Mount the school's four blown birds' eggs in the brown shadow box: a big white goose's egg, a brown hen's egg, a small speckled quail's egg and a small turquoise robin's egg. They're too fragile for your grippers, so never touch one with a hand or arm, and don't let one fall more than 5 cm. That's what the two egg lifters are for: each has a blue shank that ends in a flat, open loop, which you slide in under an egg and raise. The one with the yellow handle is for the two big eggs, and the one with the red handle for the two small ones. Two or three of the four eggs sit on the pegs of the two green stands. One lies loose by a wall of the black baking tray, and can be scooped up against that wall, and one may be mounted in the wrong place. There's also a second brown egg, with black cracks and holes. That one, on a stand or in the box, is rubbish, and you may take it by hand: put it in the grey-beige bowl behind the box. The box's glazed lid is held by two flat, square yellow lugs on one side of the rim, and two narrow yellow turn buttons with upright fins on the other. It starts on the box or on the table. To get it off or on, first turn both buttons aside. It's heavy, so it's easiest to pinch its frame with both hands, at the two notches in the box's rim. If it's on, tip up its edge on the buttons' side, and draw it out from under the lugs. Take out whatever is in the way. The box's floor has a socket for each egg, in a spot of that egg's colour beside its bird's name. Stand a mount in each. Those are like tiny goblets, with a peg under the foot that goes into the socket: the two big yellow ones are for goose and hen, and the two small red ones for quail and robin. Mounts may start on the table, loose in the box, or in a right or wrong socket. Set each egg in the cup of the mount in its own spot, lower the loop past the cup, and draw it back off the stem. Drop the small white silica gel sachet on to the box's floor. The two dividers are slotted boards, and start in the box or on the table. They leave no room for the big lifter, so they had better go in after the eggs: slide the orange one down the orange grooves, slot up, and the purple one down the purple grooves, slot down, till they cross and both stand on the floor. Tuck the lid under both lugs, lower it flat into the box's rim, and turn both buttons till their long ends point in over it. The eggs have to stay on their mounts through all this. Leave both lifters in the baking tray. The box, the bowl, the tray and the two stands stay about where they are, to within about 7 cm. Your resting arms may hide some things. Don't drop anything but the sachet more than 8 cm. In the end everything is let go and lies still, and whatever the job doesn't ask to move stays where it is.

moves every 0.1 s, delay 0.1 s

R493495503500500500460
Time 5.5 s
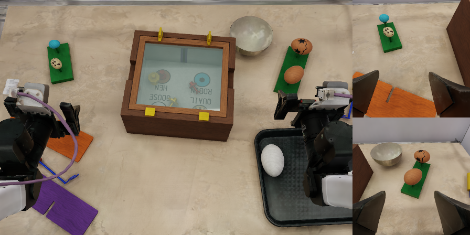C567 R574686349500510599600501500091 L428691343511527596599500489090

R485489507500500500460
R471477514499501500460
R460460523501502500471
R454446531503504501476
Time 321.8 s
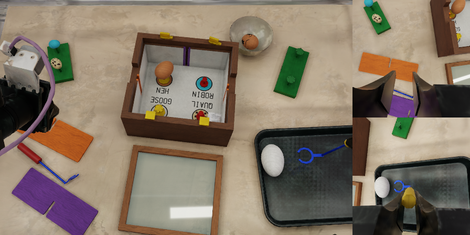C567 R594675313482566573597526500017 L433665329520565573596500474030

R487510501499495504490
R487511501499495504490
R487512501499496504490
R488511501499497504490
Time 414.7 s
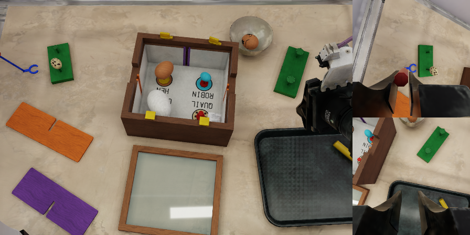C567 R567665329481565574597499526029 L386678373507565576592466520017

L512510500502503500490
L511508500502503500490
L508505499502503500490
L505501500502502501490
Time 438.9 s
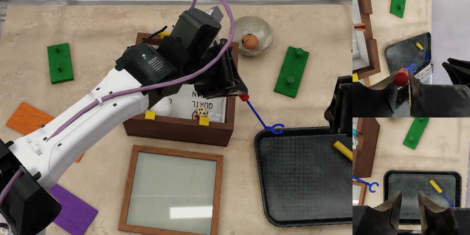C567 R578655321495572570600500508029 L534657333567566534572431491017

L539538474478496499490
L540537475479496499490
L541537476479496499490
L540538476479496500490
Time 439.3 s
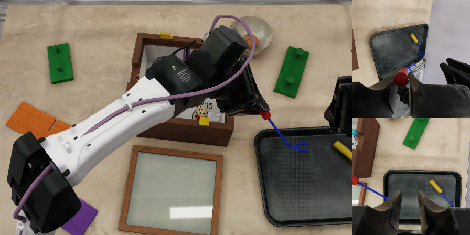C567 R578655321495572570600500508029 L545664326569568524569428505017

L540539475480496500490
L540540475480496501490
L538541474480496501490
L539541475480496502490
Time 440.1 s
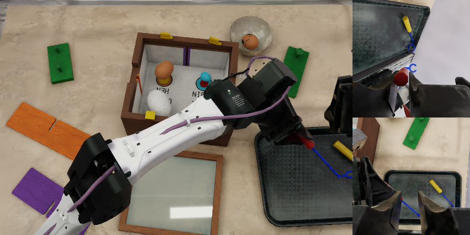C567 R578655321495572570600500508029 L569677314572569508564430531017

L515558480486497507490
L507558487489498506490
L502552492493499505490
L499550495495499504490
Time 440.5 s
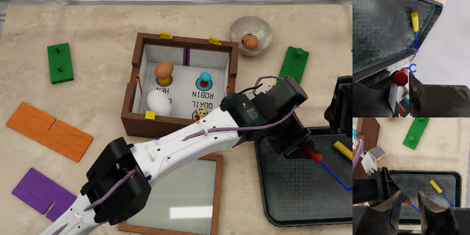C567 R578655321495572570600500508029 L575686310571571502564434539017

L498550495496500505490
L498549495496500505490
L498545495496500505490
L497543494496500505490
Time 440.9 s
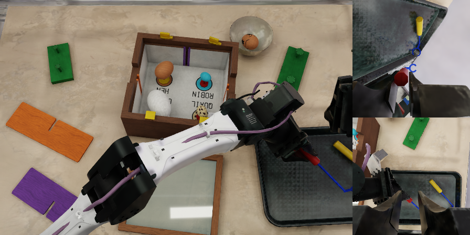C567 R578655321495572570600500508029 L575691310571570502564434540017

L496543494496500506490
L495544493496500506490
L495545493496501506490
L494546493496501507490
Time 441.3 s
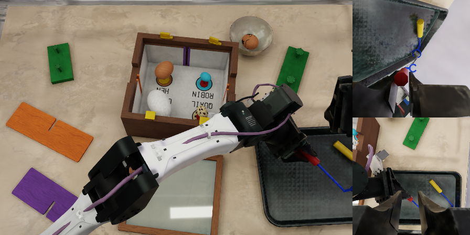C567 R578655321495572570600500508029 L576694310572569503563433540017

L495542493496501507490
L494539493496500506490
L494536493496500506490
L494534493496500506490
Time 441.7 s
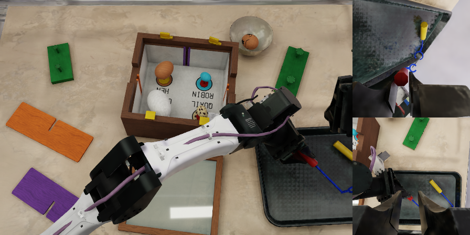C567 R578655321495572570600500508029 L576696310572570502563434540017

L494531493496501506490
L494531493496501506490
L494530493496500506490
L495525494497500505490
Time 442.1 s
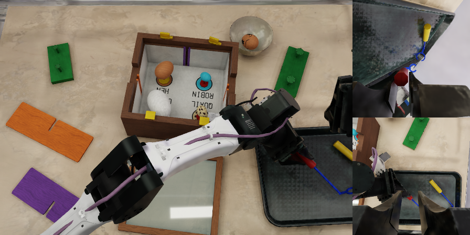C567 R578655321495572570600500508029 L575700310571571501564435541017

L497514496498500503490
L500501498
L501496499
L501496499
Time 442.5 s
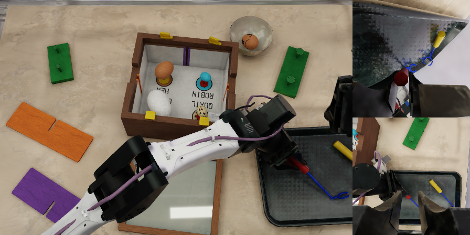C567 R578655321495572570600500508029 L574706309568574499567439543017

L501496499
L501496499
L501496500
L500496501
L500496502
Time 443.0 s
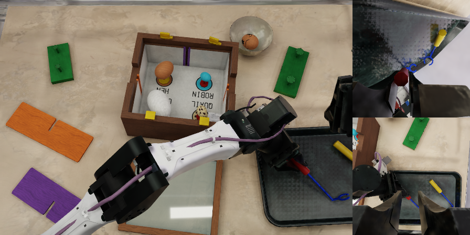C567 R578655321495572570600500508029 L574706308568574499567439542017

L500496502
L500496502
L500497502
L500497502
L500497502
L500497502
L500497502
L500497502
L500497502500500500518
L500497502500500500518
L500497501500500500517
L500498501
L499491501
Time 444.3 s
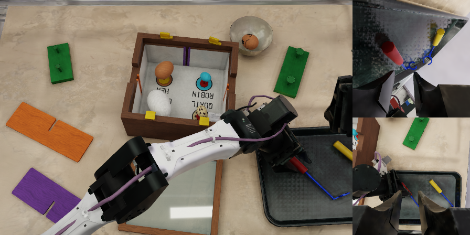C567 R578655321495572570600500508029 L574705308568573499567439542033

L499481501
L499468501
L498460500501500499500
L497453501503500493500
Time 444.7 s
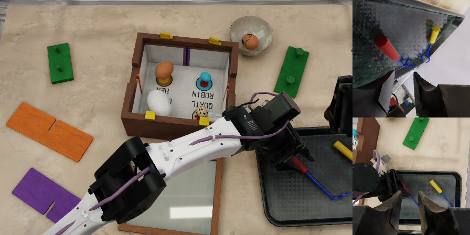C567 R578655321495572570600500508029 L575700309568573499567439542034

L495447502505499486500
L490445504507498484500
L488445504508497483500
L481451508507495488540
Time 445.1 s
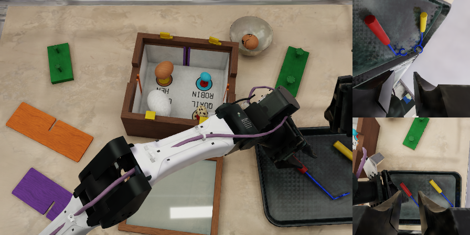C567 R578655321495572570600500508029 L572689307573569502562433540034

L472460511506493495540
L465468513504491500540
L461473513503490504518
L456480510501490507514
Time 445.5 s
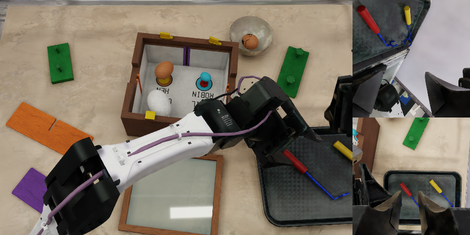C567 R578655321495572570600500508029 L565675309576564510556427539081

L453485508500490510500
L451490507499490511500
L450492507499490512500
L449495506498490513500
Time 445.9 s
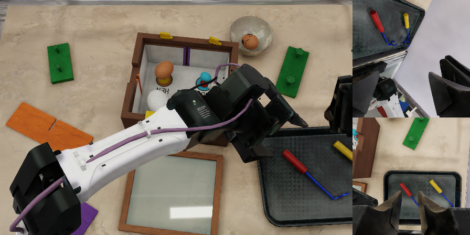C567 R578655321495572570600500508029 L553666311572567517556429543090

L448496506498490513500
L446498505497490513500
L445501505497490514500
L445502504496491514500
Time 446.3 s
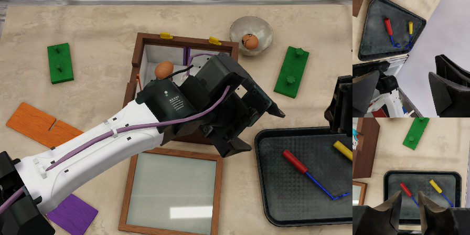C567 R578655321495572570600500508029 L540659313565573523557434548090

L445504504496491514500
L444507503495492515500
L444508503496492515500
L458511501496495512500
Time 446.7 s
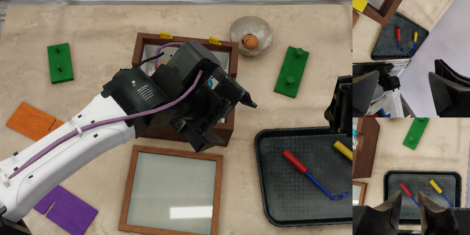C567 R578655321495572570600500508029 L526655316556578527558440555090

L461512500497496511500
L465514499496497511500
L465514499496497511500
L471513499497497509500
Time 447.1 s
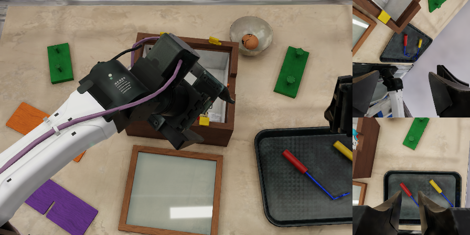C567 R578655321495572570600500508029 L516655317549583528559445560090

L474512499498498508500
L477511498498498507500
L478513499498499507500
L480514499498499507500
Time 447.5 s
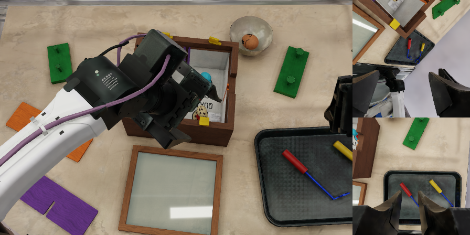C567 R578655321495572570600500508029 L510654317545585528559448562090

L481514499497499507500
L482514499497499507500
L482513499498499506500
L483512499498499506500
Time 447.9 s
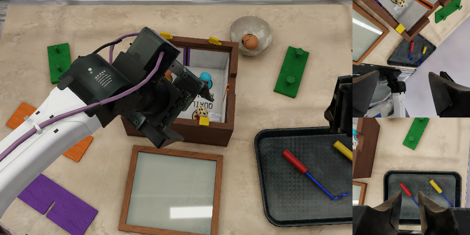C567 R578655321495572570600500508029 L507655318542586528559451564090

L487511498499500505500
L489511498499500505500
L491512498499500504500
L492512498498500504500
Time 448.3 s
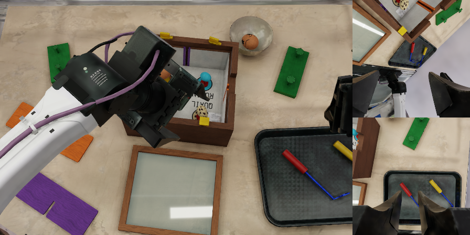C567 R578655321495572570600500508029 L505655318541587528559451564090

L492512498498500504500
L492511499499500504500
L493510499499500504500
L495507499499501503500
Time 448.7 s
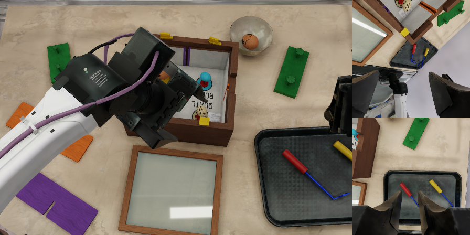C567 R578655321495572570600500508029 L504657318539588527560453565090

L498502499
hold
hold
hold
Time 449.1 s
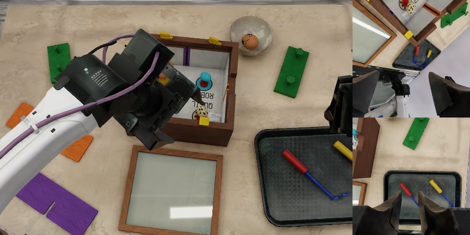C567 R578655321495572570600500508030 L503658317538589527561455565090

hold
L486502502499497502500
L471504504498495505500
L458507505496494507500
L452509504495493508500
L453512502495494508500
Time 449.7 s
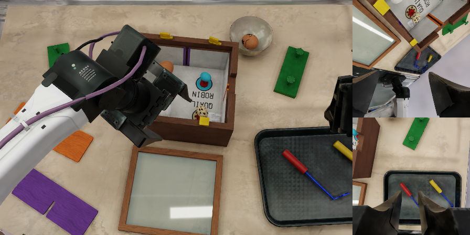C567 R578655321495572570600500508030 L495659319533591527559458569090

L454516500494495509500
L455518500494496509500
L455519500494496508500
L456521500494496508500
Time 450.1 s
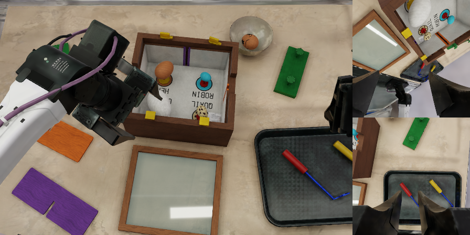C567 R578655321495572570600500508030 L481663321524594524557467575090

L457521499493497507500
L458521500494497507500
L459523500493497507500
L460525500493497507500
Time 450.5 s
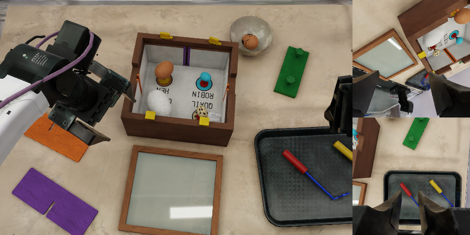C567 R578655321495572570600500508030 L467669323516597519554475580090

L460525500493497506500
L461527500493498506500
L461529501493498506500
L462530503493498505500
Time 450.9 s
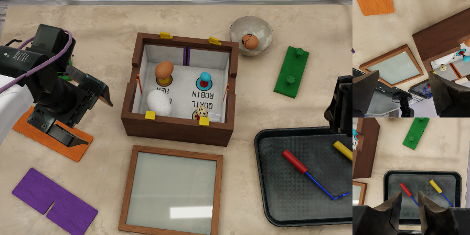C567 R578655321495572570600500508030 L454675323510599514551483585090

L463533505492498505500
L463535507492498505500
L464537507492498505500
L464536506492498504500
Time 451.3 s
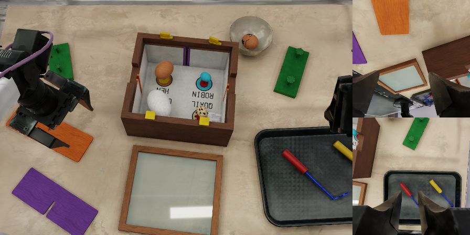C567 R578655321495572570600500508030 L442683324505600507547491588090

L463535506492498504500
L462531511494499503500
L461528515496501502500
L461524519498502501500
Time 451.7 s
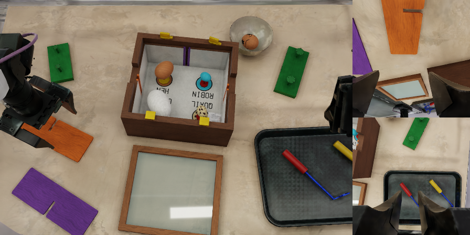C567 R578655321495572570600500508030 L430691325502600500544499590090

L463519522
L473512521501503501500
L478509520502503501500
L481508517
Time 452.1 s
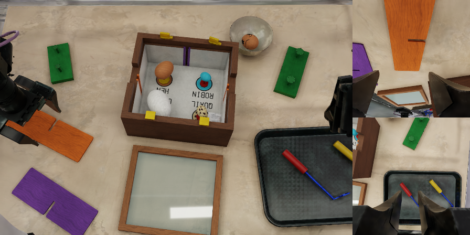C567 R578655321495572570600500508030 L419697329502600499544501590090

L481509517
L481510515
L487508512
L490507511
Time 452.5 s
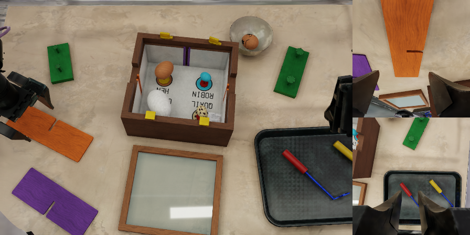C567 R578655321495572570600500508030 L413698332501600499545500589090

L491506511
L490506511
L490507510
L490507510
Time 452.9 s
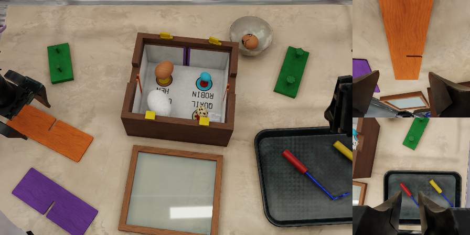C567 R578655321495572570600500508030 L411699334501600500546500589090

L491507510
L494506509
L496505508
L498504507
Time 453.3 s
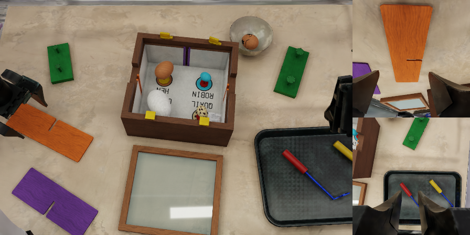C567 R578655321495572570600500508030 L409700335501600499546500589090

L498504507
L498505506
L498505506
L499504505
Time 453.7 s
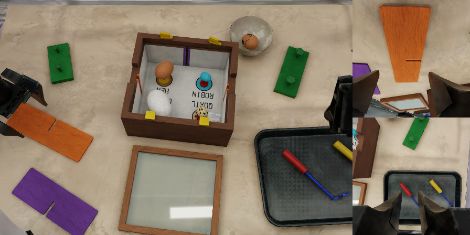C567 R578655321495572570600500508030 L409700335501600500546500589090

L499503503
L499500502
hold
hold
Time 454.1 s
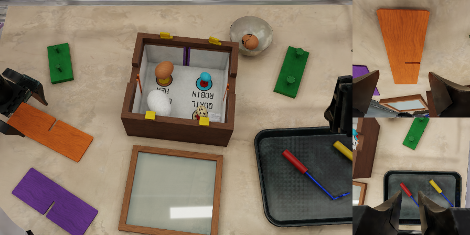C567 R578655321495572570600500508030 L408701336501600499546500589090

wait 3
L500504500
L500507501
L500510501
L501514500
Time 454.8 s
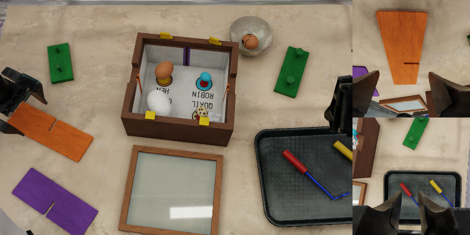C567 R578655321495572570600500508030 L408701337501600500546499589090

L501515498
L501517497
L502518495
L502519494497500500500
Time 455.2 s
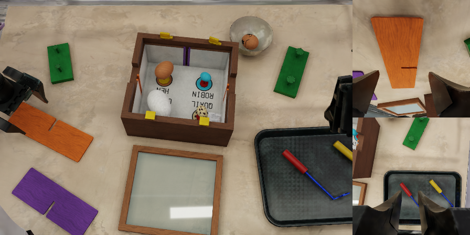C567 R578655321495572570600500508030 L408703339501600502546498589090

L502516493497500500500
L502515493
L503514493
L503514493
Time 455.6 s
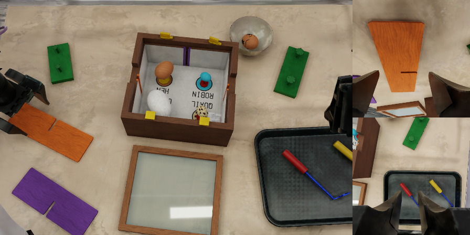C567 R578655321495572570600500508030 L407706339500600502546498589090

L503516492497500499500
L503516492497500499500
L503515492497500499500
L504512492497500499500
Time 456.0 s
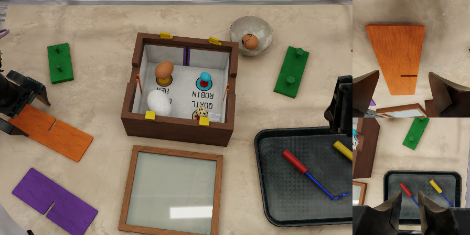C567 R578655321495572570600500508030 L407709339500600502546498589090

L503509492
L503507492
L504507491497500499500
L504507491497500499500
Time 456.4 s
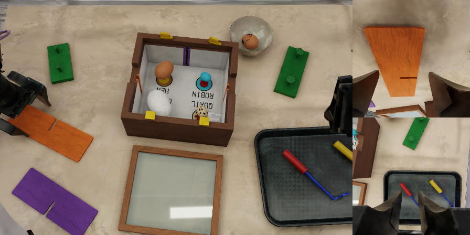C567 R578655321495572570600500508030 L407710339500600502546498589090

L503506492
L502503496
L502501499
hold
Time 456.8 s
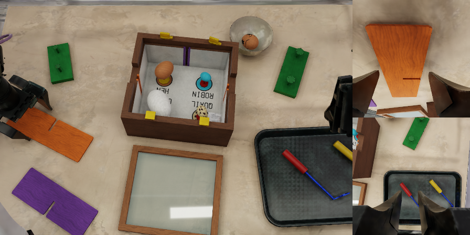C567 R578655321495572570600500508030 L408711337501600499546500589090

hold
L501503499
L501504498498500500500
L501506498
L501506498498500499500
L500505498498499499500
L500505498
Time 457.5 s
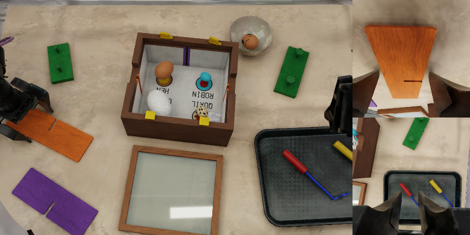C567 R578655321495572570600500508030 L408713337502600497546502589090

L501505499498500499500
L501505499
L500500500500500500500
hold
L500499500
L500498500
L500498499
L500497499
L499496499
L499495499
L499494499
L499494499
L499494500500500500474
